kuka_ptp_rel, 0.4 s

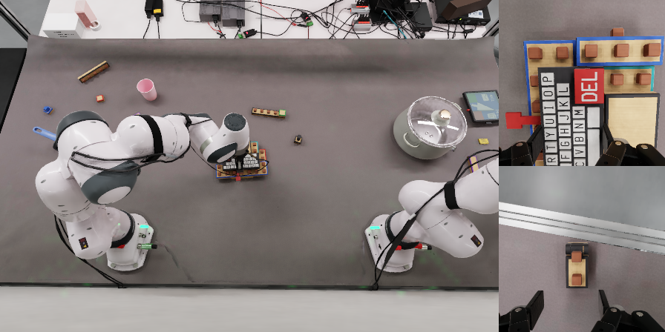R joints -52 32 -26 -108 19 135 -8, 158 -1141 76, 0 1 -100, -98 -19 0, 65. L joints -67 18 10 -132 -5 149 -148, 287 82 59, 0 0 -100, 100 8 0, 68. Camera -154 26 1214, 34 1 -94, 1 -100 -1

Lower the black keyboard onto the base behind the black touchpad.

R: PTP_REL {A1 -0.50, A2 1.09, A3 0.20, A4 1.18, A5 0.36, A6 -0.15, A7 -0.34}
R: GRIP(53.5)
L: PTP_REL {A1 -0.17, A2 -0.01, A3 0.17, A4 0.03, A5 -0.36, A6 -0.11, A7 0.33}
L: GRIP(80.9)
